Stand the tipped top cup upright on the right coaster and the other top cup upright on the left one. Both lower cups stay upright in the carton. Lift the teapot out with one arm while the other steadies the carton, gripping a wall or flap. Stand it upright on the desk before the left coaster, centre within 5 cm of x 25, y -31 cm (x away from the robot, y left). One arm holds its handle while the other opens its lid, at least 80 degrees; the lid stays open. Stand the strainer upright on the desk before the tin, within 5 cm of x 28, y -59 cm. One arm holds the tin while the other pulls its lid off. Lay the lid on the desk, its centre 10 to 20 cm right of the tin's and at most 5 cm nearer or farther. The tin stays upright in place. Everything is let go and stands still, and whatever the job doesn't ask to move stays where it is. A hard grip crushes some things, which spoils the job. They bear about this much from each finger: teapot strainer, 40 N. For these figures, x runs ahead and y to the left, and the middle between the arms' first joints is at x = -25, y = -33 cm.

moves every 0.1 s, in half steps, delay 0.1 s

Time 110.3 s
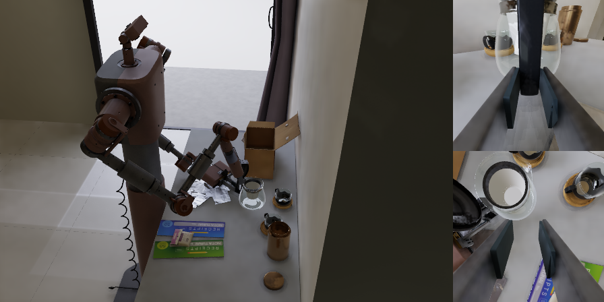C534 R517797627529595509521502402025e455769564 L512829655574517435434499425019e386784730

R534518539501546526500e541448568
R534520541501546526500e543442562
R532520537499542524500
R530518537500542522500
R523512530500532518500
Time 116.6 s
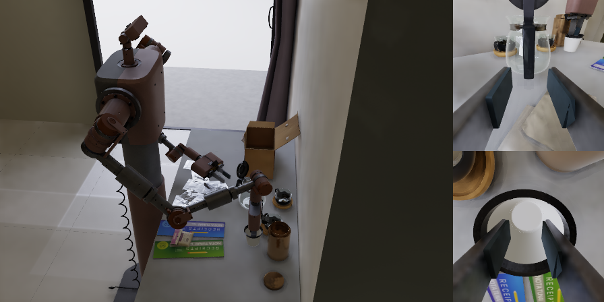C534 R528828578500600501490501401032e456767541 L500823664574517435434500425034e376782748

R500502500500500500507
R500504500500500500507
R500502500500500500507
R500502500500500500496
hold
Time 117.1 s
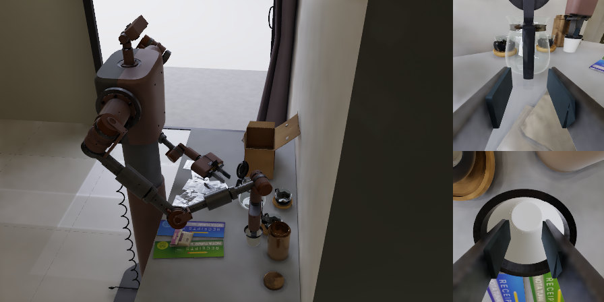C534 R528828578500600501490501401031e456768541 L500823664574517435434499425034e376782748

hold
hold
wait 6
R500482500
R500464500
R500446500
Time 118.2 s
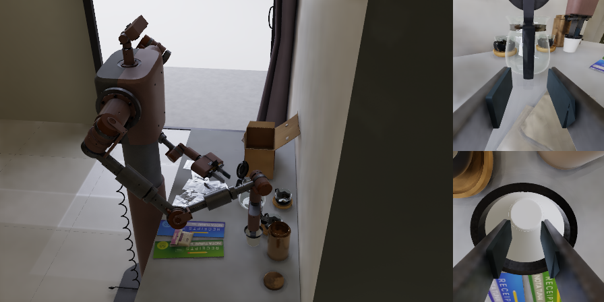C534 R527827578500600501490501401029e456767541 L500823664574517435434499425034e376782748

R502432500
R502428500
R502430500
R502446500
R502460500
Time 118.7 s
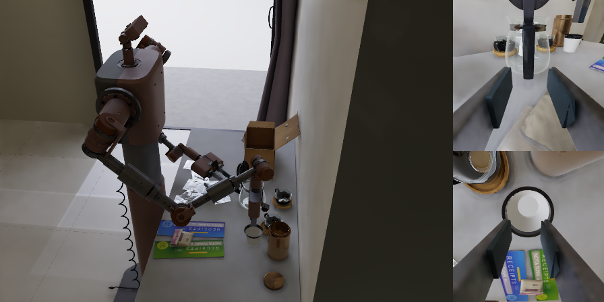C534 R527809579500600501490501400029e460763540 L500823664574517435434499425034e376782748

R502480500e505498510
R500494500e501502510
hold
hold
hold
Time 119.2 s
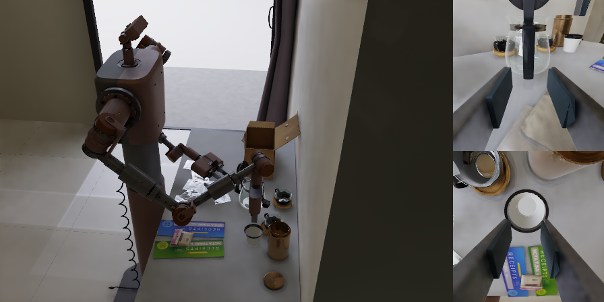C534 R528806578500600501489501401029e461762541 L500823664574517435434499425034e376782748

hold
hold
hold
hold
hold
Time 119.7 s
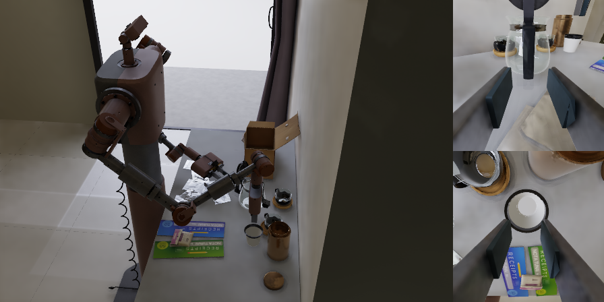C534 R527806578500600501489501401029e461762541 L500823664574517435434499425034e376782748

hold
hold
hold
hold
hold
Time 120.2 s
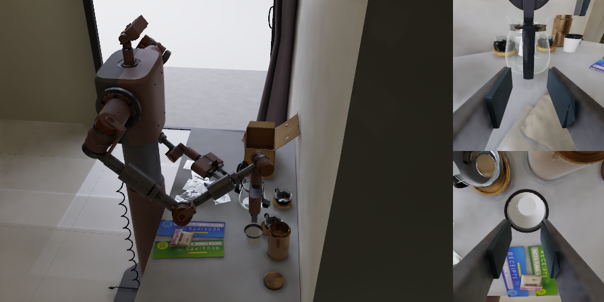C534 R527806578500600501489501401029e461762541 L500823664574517435434499425034e376782748

done
